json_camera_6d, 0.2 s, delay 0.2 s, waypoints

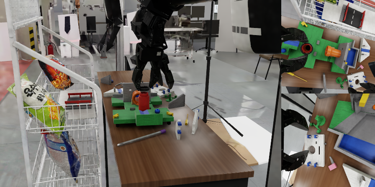R 120 -31 1426, 27 86 43, -51 -25 83, 67. L 14 -24 1105, -12 84 53, 92 -10 37, 41. Camera 438, 0 -96 -29
{"right": {"position": [0.120, -0.031, 1.426], "rotation": [-0.819, 0.440, -0.368, -0.506, -0.250, 0.826], "gripper": 0.067}, "left": {"position": [0.014, -0.024, 1.105], "rotation": [-0.363, -0.535, 0.763, 0.924, -0.101, 0.369], "gripper": 0.041}}

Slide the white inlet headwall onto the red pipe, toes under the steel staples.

{"right": {"position": [0.120, -0.032, 1.425], "rotation": [-0.820, 0.436, -0.371, -0.505, -0.247, 0.827], "gripper": 0.067}, "left": {"position": [0.013, -0.017, 1.103], "rotation": [-0.370, -0.530, 0.763, 0.921, -0.097, 0.378], "gripper": 0.022}}
